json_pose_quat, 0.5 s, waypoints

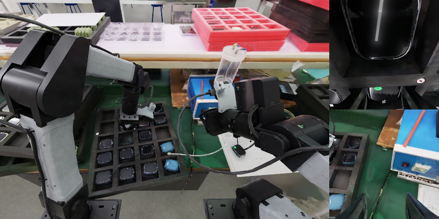R 240 -148 172, 74 25 -63, 31 -95 -1, 47. L 307 148 35, -7 25 -97, -98 -18 2, 44. Camera -62 2 516, 69 -2 -72, -1 -100 1
{"right": {"position": [0.240, -0.148, 0.172], "rotation": [0.071, -0.891, -0.143, -0.426], "gripper": 0.047}, "left": {"position": [0.307, 0.148, 0.035], "rotation": [0.075, -0.761, 0.636, 0.106], "gripper": 0.044}}

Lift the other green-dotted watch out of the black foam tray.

{"right": {"gripper": 0.056}, "left": {"position": [0.307, 0.150, 0.034], "rotation": [0.088, -0.765, 0.630, 0.104], "gripper": 0.029}}
